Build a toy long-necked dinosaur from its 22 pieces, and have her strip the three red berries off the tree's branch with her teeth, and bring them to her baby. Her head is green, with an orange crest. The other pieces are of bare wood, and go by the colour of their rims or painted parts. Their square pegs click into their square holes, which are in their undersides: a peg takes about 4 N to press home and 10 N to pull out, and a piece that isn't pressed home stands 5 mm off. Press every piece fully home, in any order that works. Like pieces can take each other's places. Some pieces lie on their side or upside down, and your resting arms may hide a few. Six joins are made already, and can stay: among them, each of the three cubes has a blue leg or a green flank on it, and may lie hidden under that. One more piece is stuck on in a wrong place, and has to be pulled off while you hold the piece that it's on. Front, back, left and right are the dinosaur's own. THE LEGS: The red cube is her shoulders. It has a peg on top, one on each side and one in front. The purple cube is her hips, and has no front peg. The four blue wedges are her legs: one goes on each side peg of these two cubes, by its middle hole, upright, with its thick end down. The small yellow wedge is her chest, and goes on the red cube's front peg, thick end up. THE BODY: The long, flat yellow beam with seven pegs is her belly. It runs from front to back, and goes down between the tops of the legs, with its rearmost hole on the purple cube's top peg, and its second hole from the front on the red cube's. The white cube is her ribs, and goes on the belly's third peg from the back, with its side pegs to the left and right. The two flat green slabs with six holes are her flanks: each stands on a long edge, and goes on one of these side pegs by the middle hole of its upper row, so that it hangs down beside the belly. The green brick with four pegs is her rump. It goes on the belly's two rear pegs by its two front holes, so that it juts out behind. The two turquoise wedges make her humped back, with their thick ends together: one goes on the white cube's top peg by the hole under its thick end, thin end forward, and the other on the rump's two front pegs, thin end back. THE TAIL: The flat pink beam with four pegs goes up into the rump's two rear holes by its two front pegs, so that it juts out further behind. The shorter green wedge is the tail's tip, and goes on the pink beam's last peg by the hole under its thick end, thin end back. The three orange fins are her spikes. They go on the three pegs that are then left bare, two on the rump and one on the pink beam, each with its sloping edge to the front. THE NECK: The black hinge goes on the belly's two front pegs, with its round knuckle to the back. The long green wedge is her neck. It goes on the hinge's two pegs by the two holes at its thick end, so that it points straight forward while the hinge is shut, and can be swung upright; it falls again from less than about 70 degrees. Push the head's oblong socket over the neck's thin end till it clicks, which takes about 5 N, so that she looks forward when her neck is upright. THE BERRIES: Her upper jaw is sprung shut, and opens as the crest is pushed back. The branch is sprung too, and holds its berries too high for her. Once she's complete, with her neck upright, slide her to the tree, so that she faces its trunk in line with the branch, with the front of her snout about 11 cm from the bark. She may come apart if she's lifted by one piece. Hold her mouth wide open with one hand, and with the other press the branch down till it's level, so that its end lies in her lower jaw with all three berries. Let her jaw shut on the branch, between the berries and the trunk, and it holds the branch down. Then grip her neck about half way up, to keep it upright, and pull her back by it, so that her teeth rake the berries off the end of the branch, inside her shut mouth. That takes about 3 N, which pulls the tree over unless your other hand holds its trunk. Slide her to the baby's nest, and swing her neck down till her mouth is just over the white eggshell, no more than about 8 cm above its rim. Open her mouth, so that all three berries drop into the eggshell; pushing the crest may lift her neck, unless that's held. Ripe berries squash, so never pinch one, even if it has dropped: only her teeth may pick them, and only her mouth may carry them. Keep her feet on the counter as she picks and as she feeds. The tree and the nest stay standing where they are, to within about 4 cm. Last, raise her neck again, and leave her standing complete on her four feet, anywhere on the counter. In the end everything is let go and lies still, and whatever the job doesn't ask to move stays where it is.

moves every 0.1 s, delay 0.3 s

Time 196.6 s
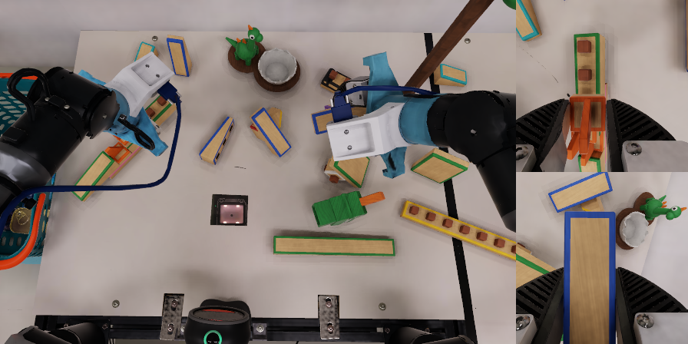C573 R532631314466584542471448580031 L446653319489593536572532438029

L498496505
L498496505
L498496505
L498496505
L498496504
L499497503
L499498502
L499498502
L499499502
L499498502
L499499501
L499498501
L499499501
L499499501
L499499501
L499499501
L499500501
L499502501
L499504501
L499505501
L498507500
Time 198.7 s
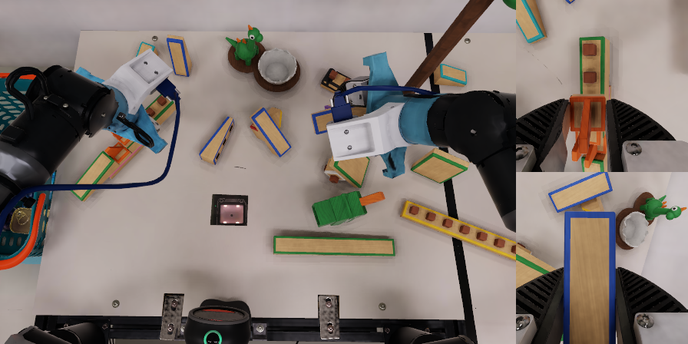C573 R532631314466584542471448580031 L446652320489592537572533439029

L498509499
L498509498
L498509498
L497509498
L497508499
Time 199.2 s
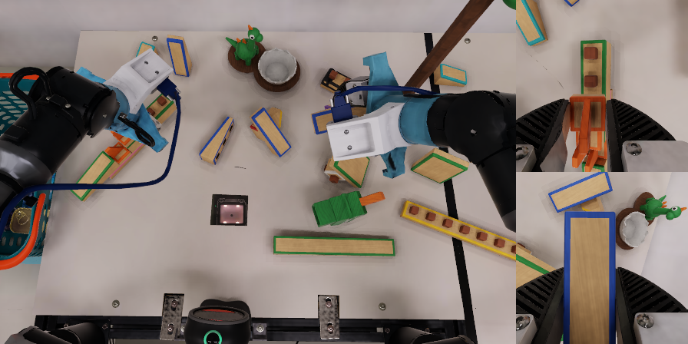C573 R532631314466584542471448580031 L446653321490592538572533439029

L497508499
L498507499
L498507498
L498506498
L498506498
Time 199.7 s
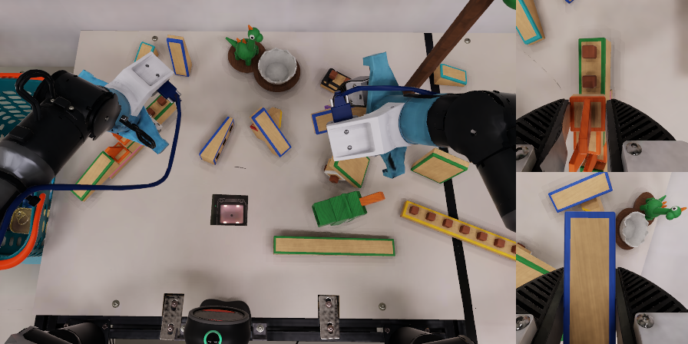C573 R532631314466584542471448580031 L446656321490592538572533439029

L498506498
L497506497
L497505497
L497504496
L497503496
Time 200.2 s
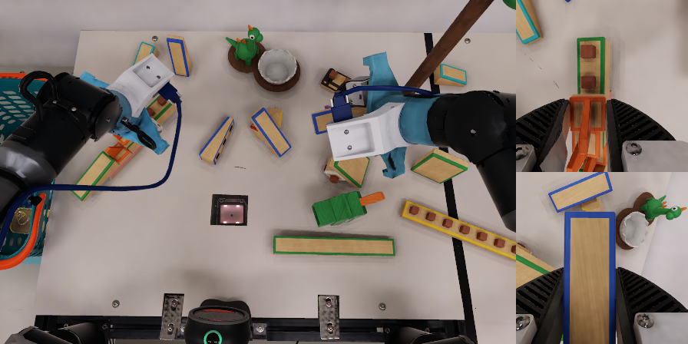C573 R532631314466584542471448580031 L445657321490592538572533439029

L496503496
L496502496
L497502497
L497501497
L498501497
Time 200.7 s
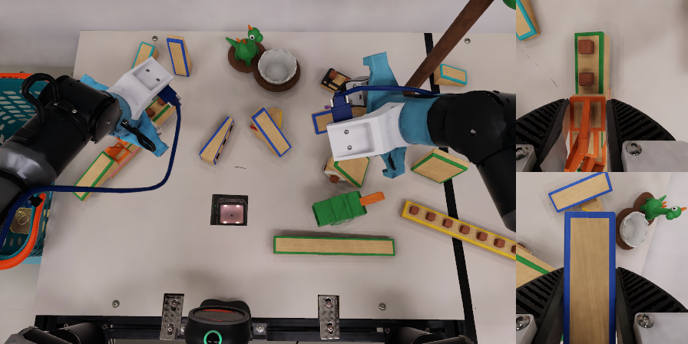C573 R532631314466584542471448580031 L445658320489592537572533439029

L498501497
L498501498
L498501498
L498501498
L498502498
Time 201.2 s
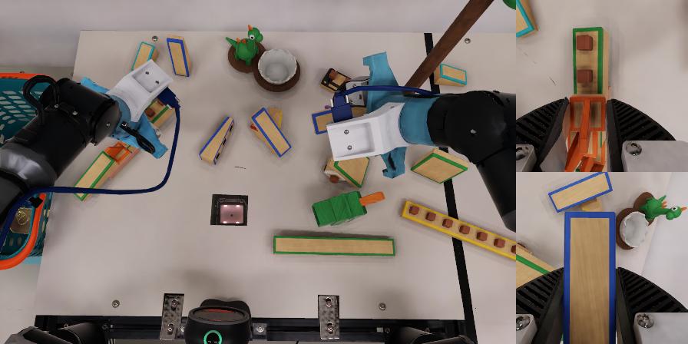C573 R532631314466584542471448580031 L444659320489592536572533439029

L498501498
L498501498
L498501498
L498501497
L497501498
L497501499
L497501499
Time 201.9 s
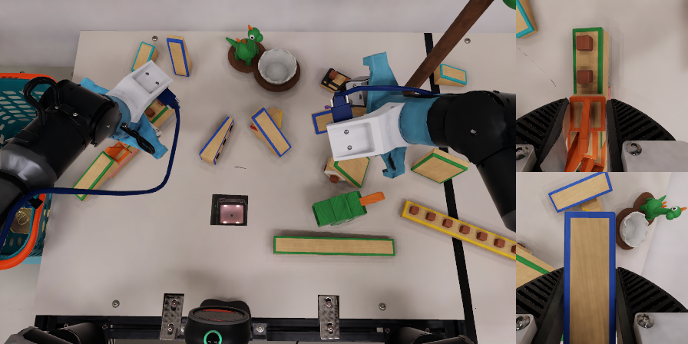C573 R532631314466584542471448580031 L444659320489592537572533439029

L497501499
L496501499
L496501499
L496501499
L496502499
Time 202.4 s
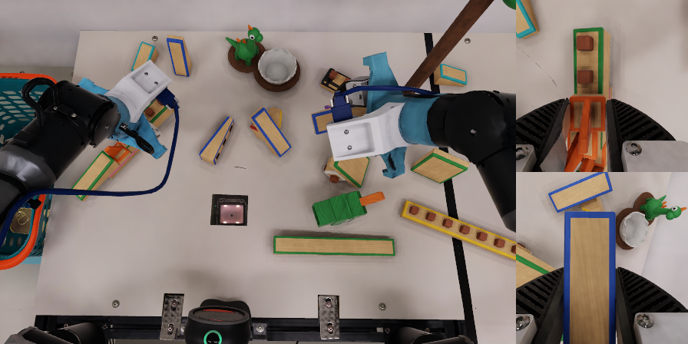C573 R532631314466584542471448580031 L444659321489592538572533439029

L496502499
L497502499
L497502499
L497502499
L498501499
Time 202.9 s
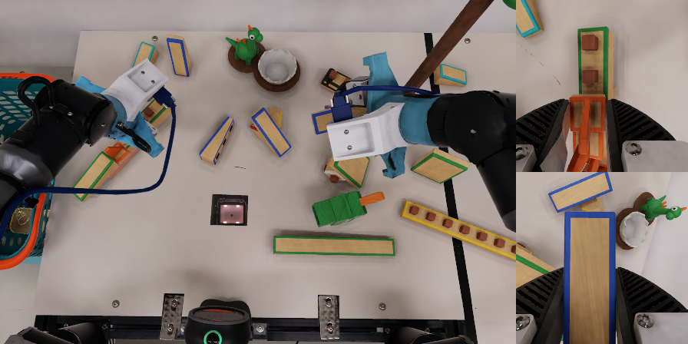C573 R532631314466584542471448580031 L442659321489592538572534440029

L499501499
hold
L500502499
L500501499
hold
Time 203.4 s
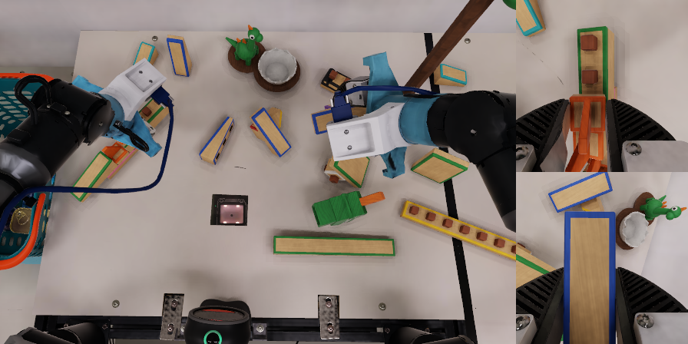C573 R532631314466584542471448580031 L442659321489592538572534439029

hold
L500501499
hold
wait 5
L499501500499499498490
L499501501497498495490
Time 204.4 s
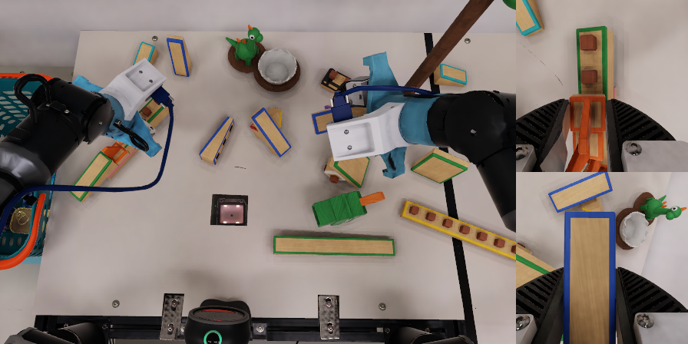C573 R532631314466584542471448580031 L442659321489592537572533439029

L499501501495499493490
L500502500494500493490
L500502500494500492490
L501503499493500492490
L501503499493500492490
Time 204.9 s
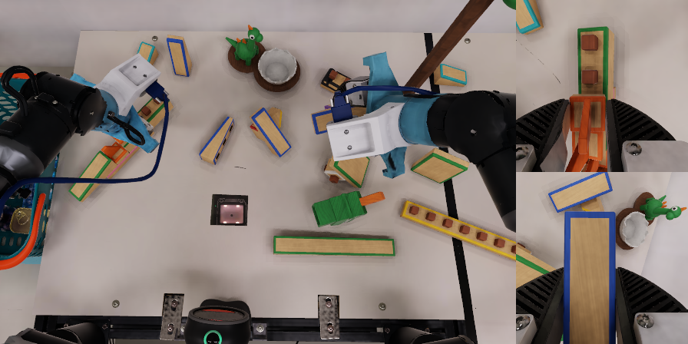C573 R532631314466584542471448580031 L441659322494594533575526439029

L502503499493500492490
L501503499493500492490
L501503499494500492490
L501502499495501493490
L501501500496501494490
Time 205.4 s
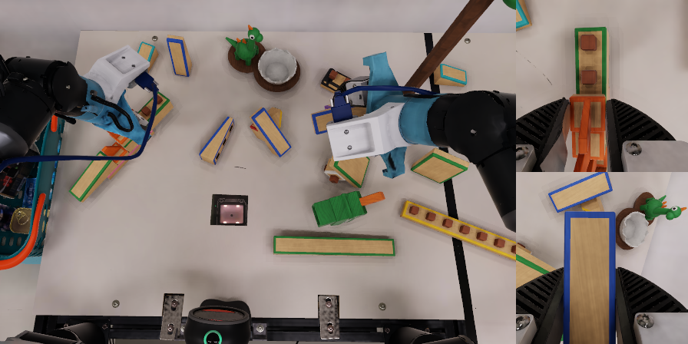C573 R532631314466584542471448580031 L442659322505597524577512438029

L500505499497501497490
L500509499
L500514497497500500490
L500518495495500500490
L500521493494500501490
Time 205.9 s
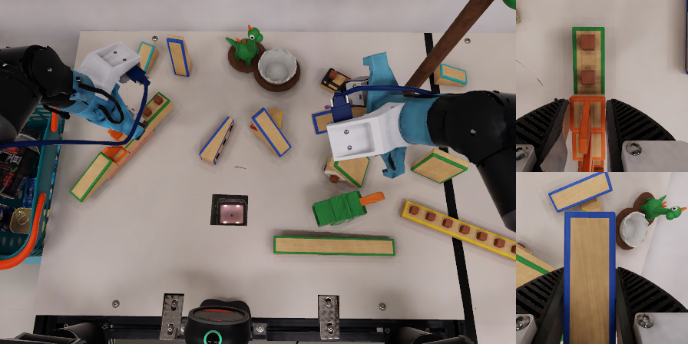C573 R532631314466584542471448580031 L442660321512597520578503437029

L499522491494500501490
L498522490494500501490
L499524488493500501490
L499524488493500501490
L499524488493500501490
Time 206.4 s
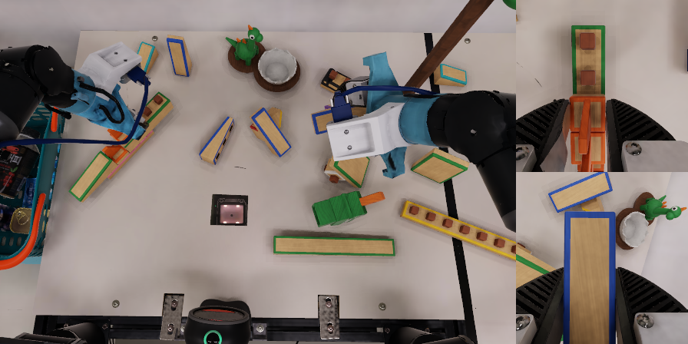C573 R532631314466584542471448580031 L442661322513597519578502437029

L499524488493500501490
L499524488493500501490
L499524488493500501490
L499523488493500501490
L499514493496500501490
L499504498500500500490
L500500499
L500496500500500500490
L500497499
L500498499
L500498500
L500497500
L500497500
L500498500
L500498500
L500497500
L500498500
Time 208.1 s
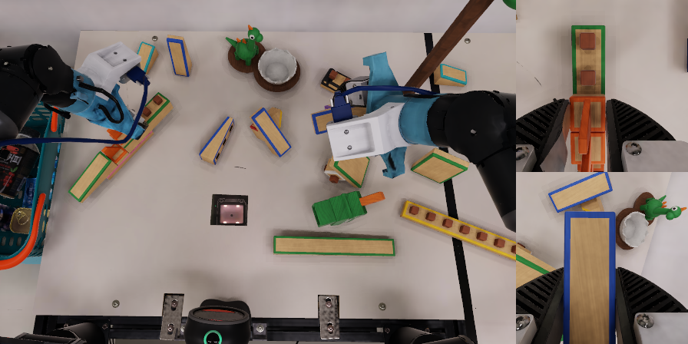C573 R532631314466584542471448580031 L441661321513598518578502437029

L500498500
L500498500
L500498500
L500498500
L500498500
L501498500
L501498500501500500523
L501499500501500500523
L498487497501500500519
L496475495
L498463491503498501500
L500456487504495502500
L513467482506490503507
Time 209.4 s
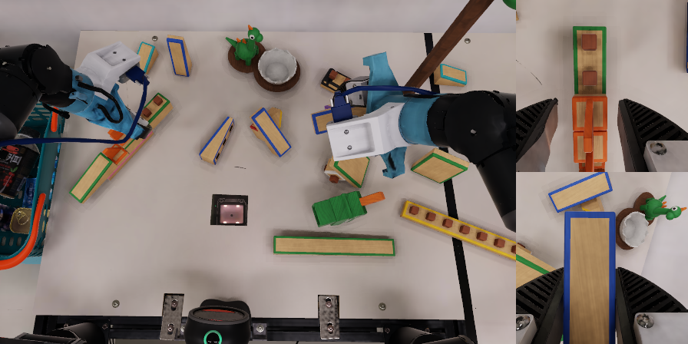C573 R532631314466584542471448580031 L441658321513597519578502437051

L526479479507486503507
L527491482505488502500
L529503484506489500500
L531510485508490498500
L533512485510490497500
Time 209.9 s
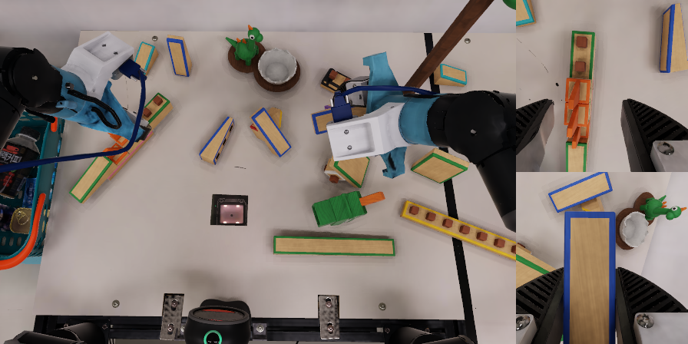C573 R532631314466584542471448580031 L447645314506596526584509447057

L535515487510492496500
L535517490509494494500
L532518492509496494500
L524512495507497495500
L520510497506498495500
